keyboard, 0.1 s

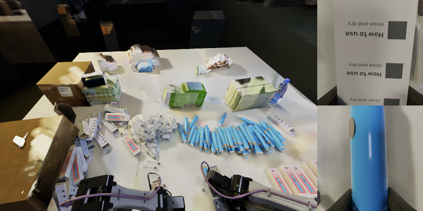R 284 856 208, -6 95 30, 97 -1 23, 28. L -16 847 131, -3 98 20, 97 -2 24, 49. Camera 882, -2 71 70, 100 2 0

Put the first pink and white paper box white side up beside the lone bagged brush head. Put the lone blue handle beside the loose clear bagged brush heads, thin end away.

R> f2 x2 L> f2 x3
